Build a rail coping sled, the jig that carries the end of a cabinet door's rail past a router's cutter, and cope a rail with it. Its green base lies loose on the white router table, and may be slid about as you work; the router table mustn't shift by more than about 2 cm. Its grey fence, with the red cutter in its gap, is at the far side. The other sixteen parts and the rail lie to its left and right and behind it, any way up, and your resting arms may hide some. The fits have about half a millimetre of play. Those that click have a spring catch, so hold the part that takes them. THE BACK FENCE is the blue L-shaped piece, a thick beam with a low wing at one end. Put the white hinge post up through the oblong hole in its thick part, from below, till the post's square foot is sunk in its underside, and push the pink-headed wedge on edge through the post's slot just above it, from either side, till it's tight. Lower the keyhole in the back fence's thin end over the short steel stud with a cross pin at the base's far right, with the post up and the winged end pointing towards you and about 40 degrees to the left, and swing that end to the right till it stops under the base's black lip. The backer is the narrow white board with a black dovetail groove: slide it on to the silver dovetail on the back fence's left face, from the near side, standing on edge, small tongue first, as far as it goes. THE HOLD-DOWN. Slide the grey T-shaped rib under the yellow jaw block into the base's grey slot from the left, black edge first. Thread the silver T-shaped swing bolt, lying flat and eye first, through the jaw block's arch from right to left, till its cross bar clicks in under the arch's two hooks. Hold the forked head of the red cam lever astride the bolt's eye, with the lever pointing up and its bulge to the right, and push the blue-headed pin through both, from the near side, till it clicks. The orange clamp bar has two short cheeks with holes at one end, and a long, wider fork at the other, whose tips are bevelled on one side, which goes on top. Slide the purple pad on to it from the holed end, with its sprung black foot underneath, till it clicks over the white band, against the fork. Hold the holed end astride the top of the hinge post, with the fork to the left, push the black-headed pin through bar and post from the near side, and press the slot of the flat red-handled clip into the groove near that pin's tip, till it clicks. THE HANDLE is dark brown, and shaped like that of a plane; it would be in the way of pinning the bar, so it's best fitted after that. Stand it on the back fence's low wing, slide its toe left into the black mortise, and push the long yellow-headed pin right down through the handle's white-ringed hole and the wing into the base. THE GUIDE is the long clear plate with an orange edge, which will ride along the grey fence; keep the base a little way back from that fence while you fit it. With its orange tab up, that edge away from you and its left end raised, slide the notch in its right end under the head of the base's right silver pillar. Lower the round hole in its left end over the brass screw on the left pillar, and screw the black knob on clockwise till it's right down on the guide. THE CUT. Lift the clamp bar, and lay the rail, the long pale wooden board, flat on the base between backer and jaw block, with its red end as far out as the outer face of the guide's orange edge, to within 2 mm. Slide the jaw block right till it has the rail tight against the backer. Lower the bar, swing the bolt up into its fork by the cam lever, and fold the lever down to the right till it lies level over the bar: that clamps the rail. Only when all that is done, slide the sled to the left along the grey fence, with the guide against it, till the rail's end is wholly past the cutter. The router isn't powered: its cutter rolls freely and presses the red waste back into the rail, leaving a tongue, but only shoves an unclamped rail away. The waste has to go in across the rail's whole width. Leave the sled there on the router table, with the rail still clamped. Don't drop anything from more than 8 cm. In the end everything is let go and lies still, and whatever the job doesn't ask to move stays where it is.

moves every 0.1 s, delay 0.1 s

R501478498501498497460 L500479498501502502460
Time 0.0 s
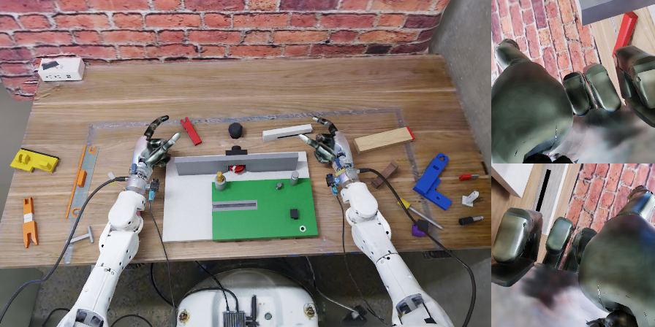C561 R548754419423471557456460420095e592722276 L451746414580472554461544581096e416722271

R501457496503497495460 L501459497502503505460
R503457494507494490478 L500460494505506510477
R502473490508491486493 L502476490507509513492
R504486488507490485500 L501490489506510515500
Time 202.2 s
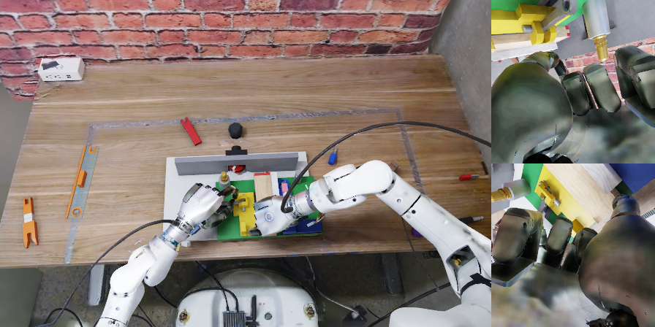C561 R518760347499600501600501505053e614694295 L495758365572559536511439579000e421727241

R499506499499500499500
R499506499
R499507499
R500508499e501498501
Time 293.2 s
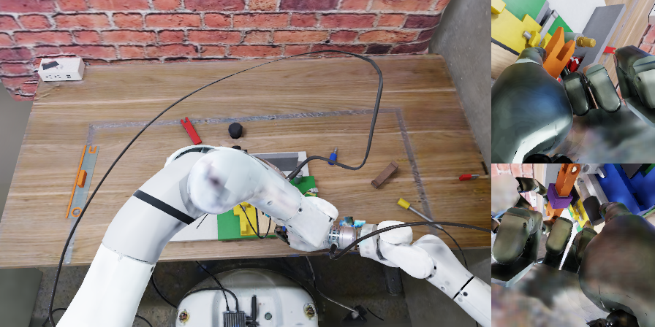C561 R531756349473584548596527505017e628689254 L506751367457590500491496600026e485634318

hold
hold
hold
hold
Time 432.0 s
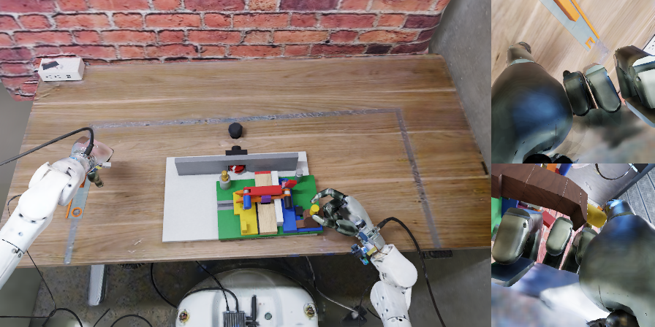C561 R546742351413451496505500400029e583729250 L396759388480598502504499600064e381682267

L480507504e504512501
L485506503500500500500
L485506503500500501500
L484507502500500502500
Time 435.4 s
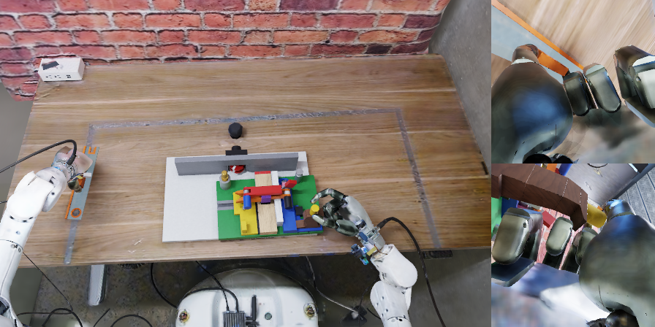C561 R546742351413451496504500400029e583729250 L376777391474596501505500600047e386692273

L500500500500500500460
L500500500500500500460
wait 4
R514482500
R527464500
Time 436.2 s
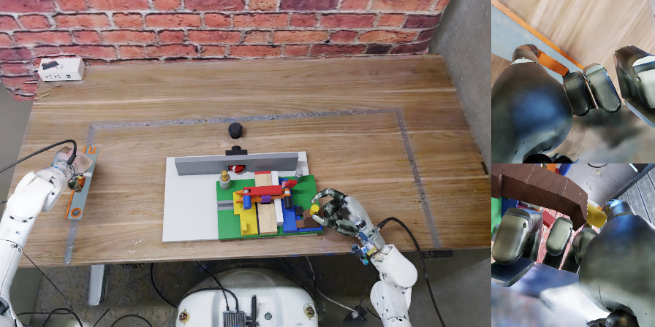C561 R547741351413451496505500400029e584729249 L376777391474596501505500600047e386692273

R521472500
R506491499
hold
hold
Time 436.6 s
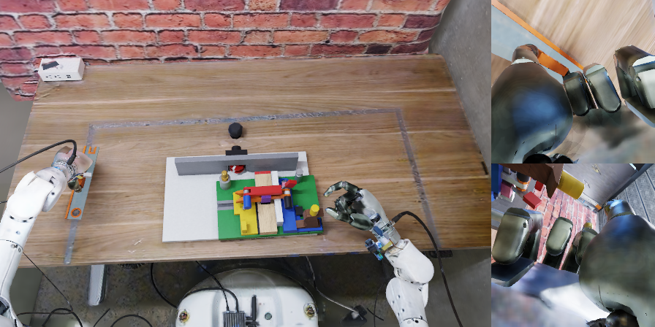C561 R553733352413451496504501400029e589727246 L376777391474596501505500600047e386692272

hold
L500492500
L500485500
L499479501
L498478502
L498479501
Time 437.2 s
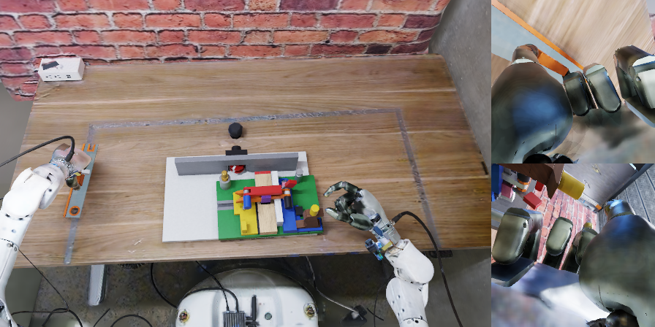C561 R553733352413451496504500400029e589727246 L376772391474597501505501600047e385690272

L498479501
L512480500500504498490
L526481499500508496490
L532482498500509496490
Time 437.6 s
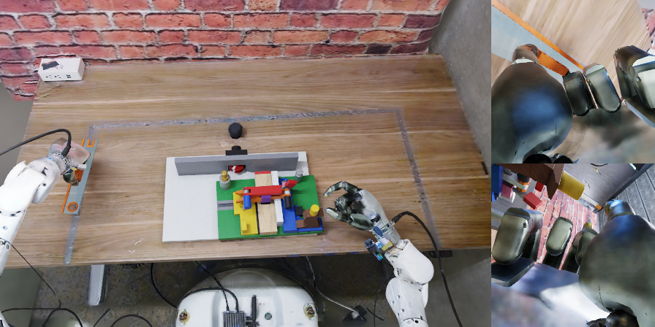C561 R553733352413451496504500400029e589727246 L379765391476597501509501600047e383687271

L519488499501505498490
L520488500500506498490e501504499
L527487498500508497490e502504500
L534483500501509495490
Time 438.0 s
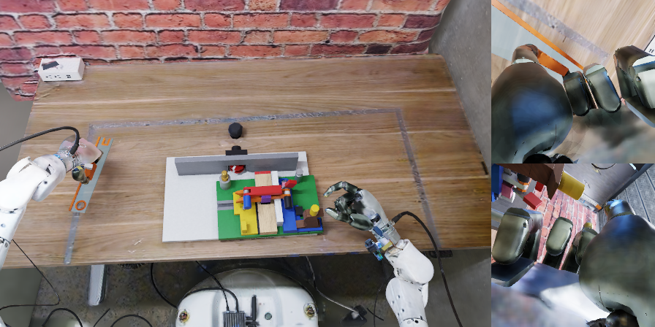C561 R553733352413451496504500400029e589727246 L390761390480598503519501598047e383686270

L521488500501505497490
L521489500500506498490
L528488500500509497490
L535485500501511497490
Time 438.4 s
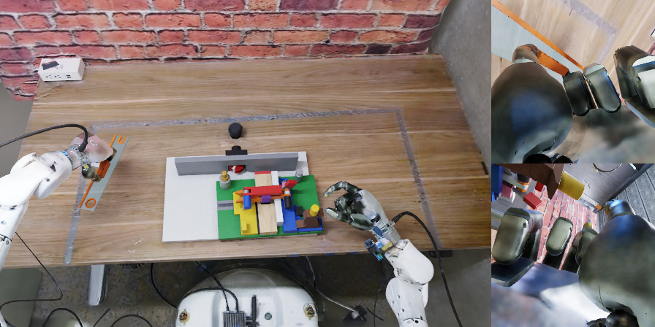C561 R553733352413451496504500400029e589727246 L400757390485599504529500596047e383686271

L523489501501506498490
L524490501501507498490e504505505
L530490499500509498490e505506508
L536486500501511497490
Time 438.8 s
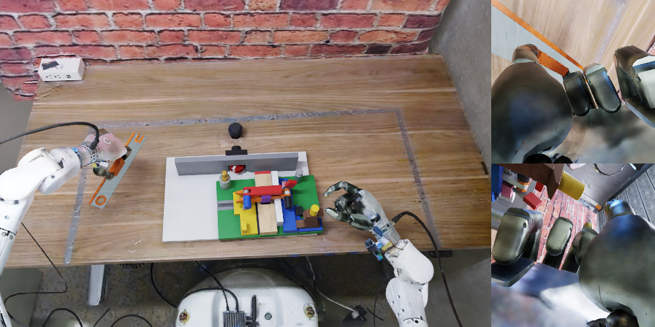C561 R553733352413451496504500400029e589727246 L411753389489599506540499592047e384687273

L522489502501507498490
L523490501501507498490
L530490499501510499490
L537488498501512498490
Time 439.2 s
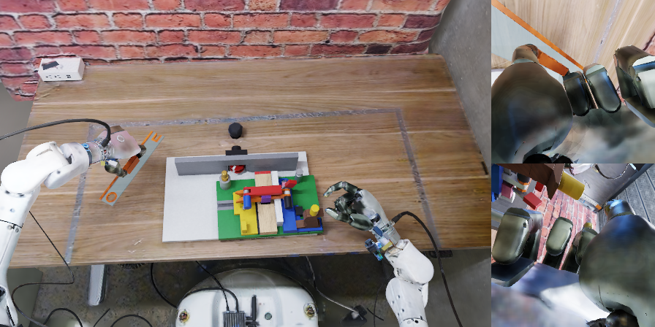C561 R553733352413451496504500400029e589727246 L422750389492599508551497586047e385688276

L524491500501507499490
L523491501501507499490
L530490500501510500490
L537488499501512500490
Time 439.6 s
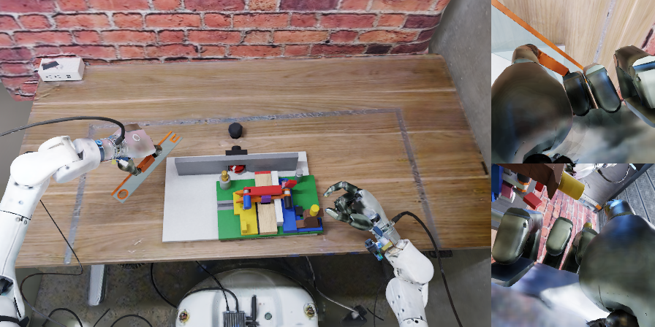C561 R553733352413451496504500400029e589727246 L433747389494599509561496579047e387688280

L524491501501508500490
L524491501501508500490
L530491500501510500490
L538489499502513500490
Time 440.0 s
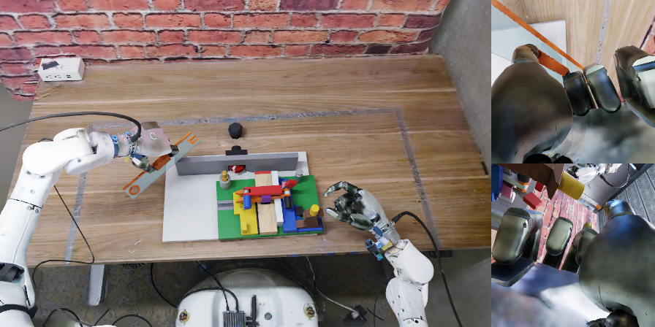C561 R553733352413451496504500400029e589727246 L445744388495599510572496570047e390689286

L523492500501508500490
L523492500501508501490
L529492500502510502490
L539490499502512502490
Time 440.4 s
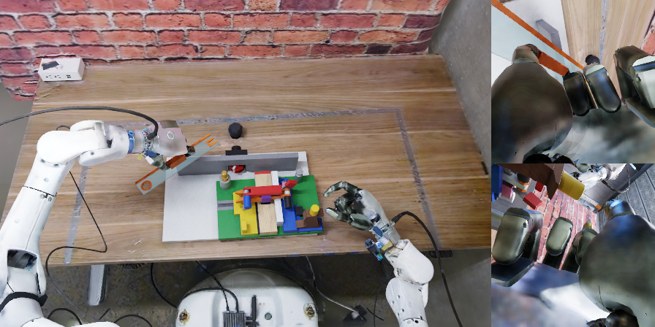C561 R553733352413451496504500400029e589727246 L455742388495599512581497559047e394689293

L524493500501508501490
L524493500501508502490
L529493500502510503490
L539490498502513503490
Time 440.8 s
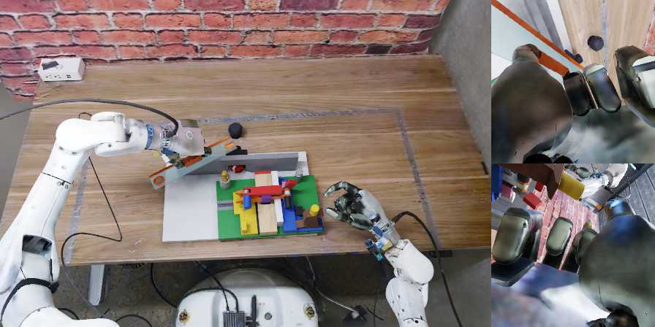C561 R553733352413451496504500400029e589727246 L467740388494599514588499548047e399689300

L538491499502512504490
L538491500502512505490
L537492499502512505490
L537493499502512505490
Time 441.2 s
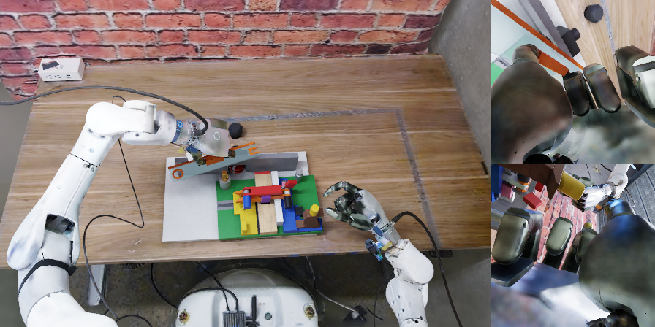C561 R553733352413451496504500400029e589727246 L482737387490598518595504532047e408687310

L537494499502512506490e523480524
L537494498502511506490e523478523
L535500499502510507490
L534507499502510507490
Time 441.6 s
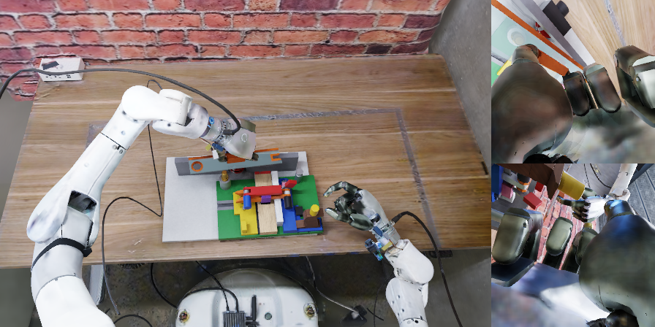C561 R553733352413451496504500400029e589727246 L496736387485596522598511517047e418681319

L533509497502510506490
L520504498501506503490e513486509
L508509499e500490504
L498515503
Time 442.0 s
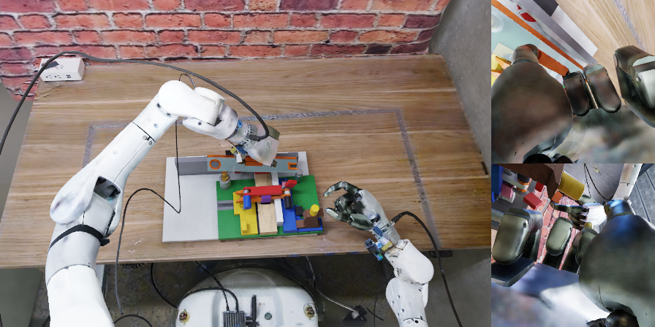C561 R553733352413451496504500400029e589727246 L507739386482595525598517506047e427677324

L497518501
L501515499
L501512499
L502509499e497495501
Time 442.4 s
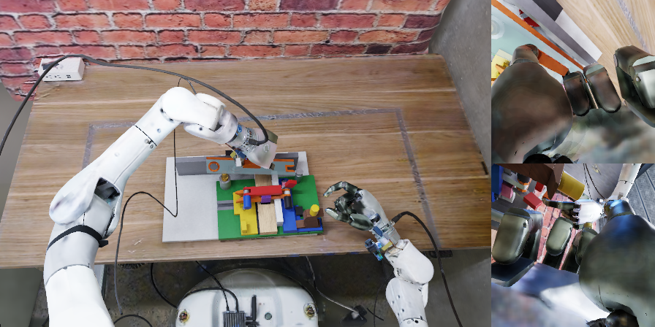C561 R553733352413451496504500400029e589727246 L506745387481595526598518506047e426678324

L502508499e496493502
L498507501
L498507501
L500507501
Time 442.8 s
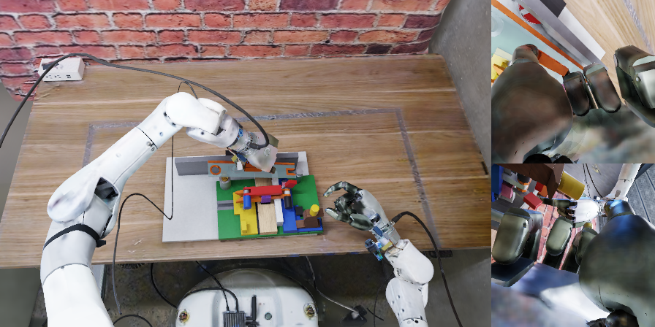C561 R553733352413451496504500400029e589727246 L507748386481595525598518506047e426677324

L500504501
hold
Le499495501
Le499495501
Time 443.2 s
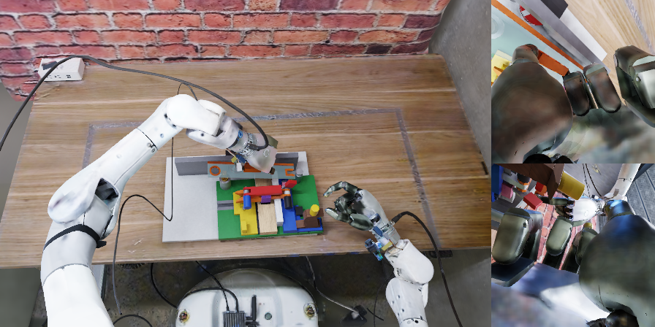C561 R553733352413451496504500400029e589727246 L506750386481595525598518506047e426677324

hold
hold
hold
hold
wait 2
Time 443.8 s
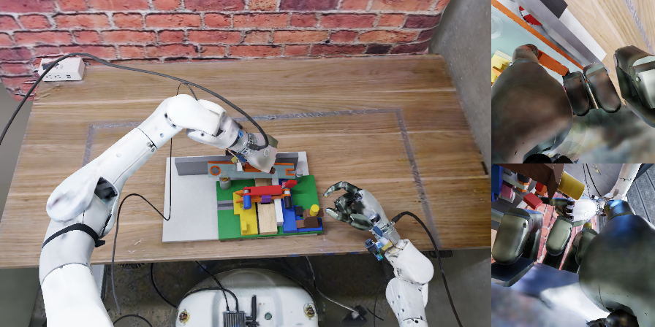C561 R553733352413451496504500400029e589727246 L506750387481595525598518506047e425676324

hold
L503501500
L505502500500501500490
L507503499
L507503499499501499490
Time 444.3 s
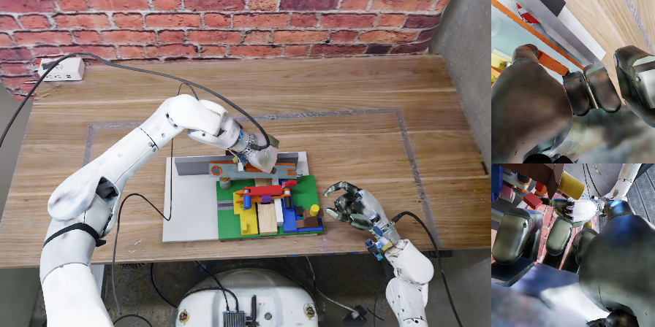C561 R553733352413451496504500400029e589727246 L508750387481595525598518506047e426676324

L506503500
L506502500
L507502500
L507502500
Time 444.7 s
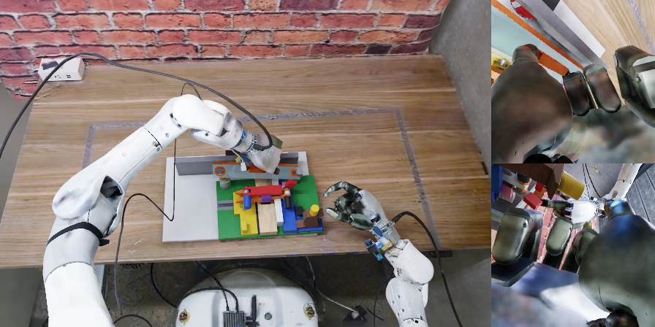C561 R553733352413451496504500400029e589727246 L510751387482595525598517505047e428676325

L507501500e503495502
L508501500e503495502
L505501500
L502501499
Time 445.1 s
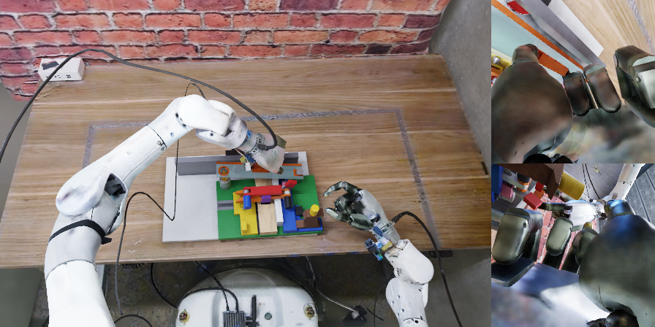C561 R553733352413451496504500400029e589727246 L512751387482595525598517505047e429675325

hold
hold
L500504499500500496490
L500507499501499493490
L499508498500499493490
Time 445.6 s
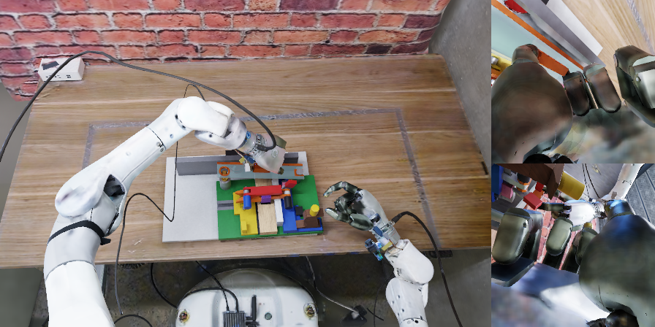C561 R553733352413451496504500400029e589727246 L513752387485596526599514505047e428676325

L499508498500500494490
L499506499500500495490
L499505499499500497490
L499503499499500498490
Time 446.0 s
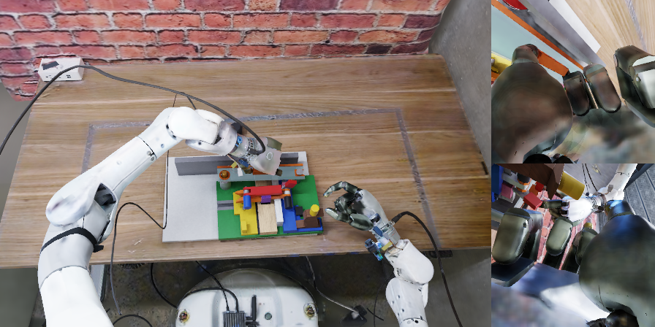C561 R553733352413451496504500400029e589727246 L512755387493596526600506506047e424679322

L500503499500500498490
L500504499
L500504499500500498490
L500503499
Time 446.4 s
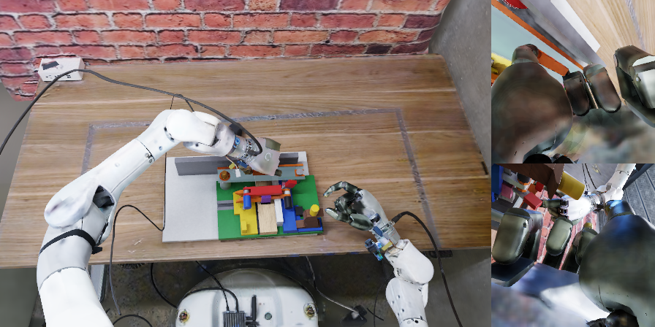C561 R553733352413451496504500400029e589727246 L512756387495596526600503506047e423680321

L499503499500500498490
L499503499500500497490
L499503499
L499503499499500498490
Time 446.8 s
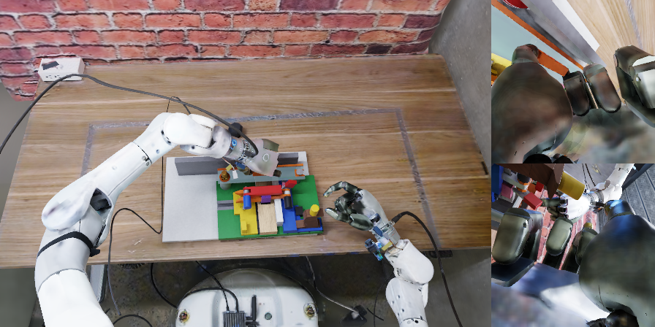C561 R553733352413451496504500400029e589727246 L512756387498596527600500506047e422681321

L500503499
L500502499
L500502499
L500503499
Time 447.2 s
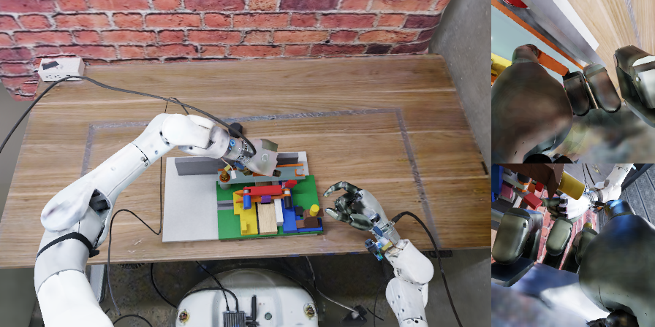C561 R553733352413451496504500400029e589727246 L512757387500597526600499506047e421682320

L499503499
L500502499
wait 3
L500501499500500500514
L500501499500500500514
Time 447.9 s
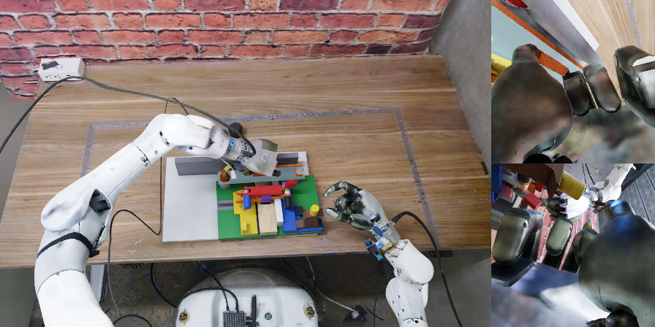C561 R553733352413451496504500400029e589727246 L512757387500597526600499506047e421682320

L500501499500500500511
hold
hold
hold
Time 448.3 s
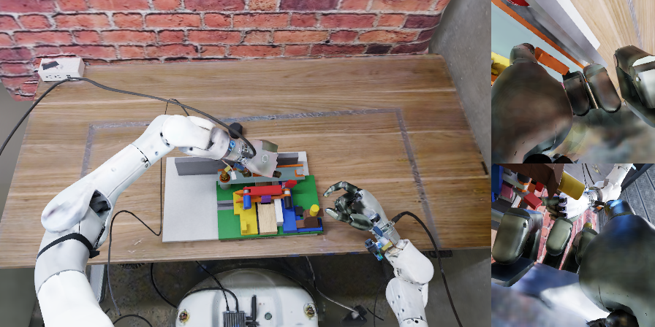C561 R553733352413451496504500400029e589727246 L512757386500597526600499506054e421682320

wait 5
L500492500
L500485499
L500480499
L499480499
L499480499
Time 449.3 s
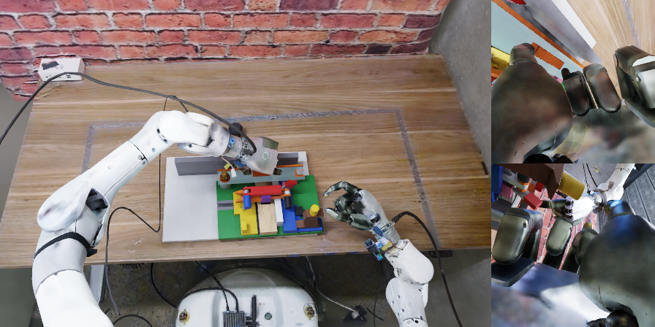C561 R553733352413451496504500400029e589727246 L512752386500597526600499506054e420680320

L500480499
L497487510499492499506
L493494520498485498506
L490500524497482497500
